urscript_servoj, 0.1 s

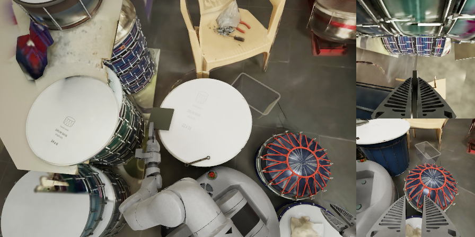R joints 40 -68 -133 -96 48 2 32, 460 -179 113, 14 60 -79, 98 -21 1, 41. L joints 99 10 -12 -65 -152 -5 -57, 30 670 16, 49 85 -19, 5 19 98, 11. Base. Camera 22 225 1204, 12 31 -94, 82 -57 -8
servoj([0.6911, -1.1833, -2.3274, -1.6728, 0.8446, 0.0377, 0.5511]) # right
rq_move(167) # right
servoj([1.7205, 0.1807, -0.2130, -1.1375, -2.6550, -0.0814, -0.9893]) # left
rq_move(232) # left
set_base([0.000, 0.000, 0.0000])

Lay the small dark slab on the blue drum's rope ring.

rq_move(164) # right
servoj([1.7950, 0.1647, -0.2217, -1.3025, -2.6549, -0.1568, -0.9429]) # left
rq_move(255) # left
set_base([0.000, 0.000, -0.0003])
